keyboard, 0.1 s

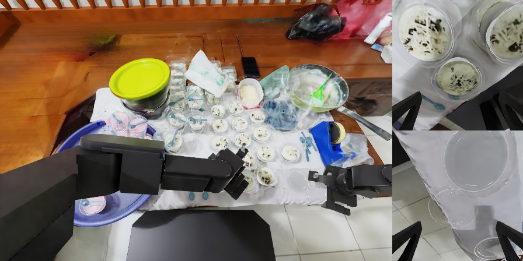R 456 634 120, 0 100 1, 35 -1 94, 99. L 90 604 152, 1 100 0, 73 -1 -68, 99. Base. Camera 675, 0 87 50, 100 0 0

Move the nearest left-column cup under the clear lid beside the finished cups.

R> a1 f4 s2 L> a1 f2 w2 x1
